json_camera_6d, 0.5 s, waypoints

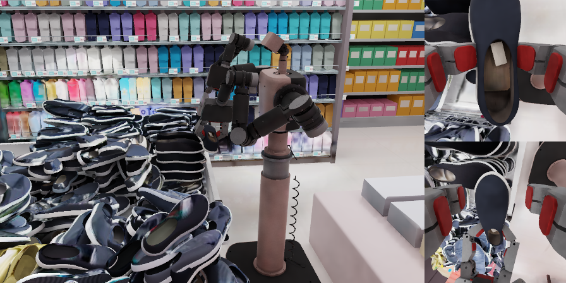R -8 -125 1933, -27 96 9, 94 25 22, 106. L -15 -22 1831, -21 56 80, 98 10 19, 25. Camera 1015, 0 -94 -34
{"right": {"position": [-0.008, -0.125, 1.933], "rotation": [-0.191, -0.142, 0.971, 0.943, 0.249, 0.221], "gripper": 0.106}, "left": {"position": [-0.015, -0.022, 1.831], "rotation": [-0.031, -0.820, 0.572, 0.977, 0.095, 0.189], "gripper": 0.025}}

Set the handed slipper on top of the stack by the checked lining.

{"right": {"position": [-0.009, -0.119, 1.932], "rotation": [-0.191, -0.141, 0.971, 0.946, 0.240, 0.220], "gripper": 0.106}, "left": {"position": [-0.010, -0.034, 1.838], "rotation": [0.052, -0.826, 0.561, 0.979, 0.152, 0.133], "gripper": 0.002}}
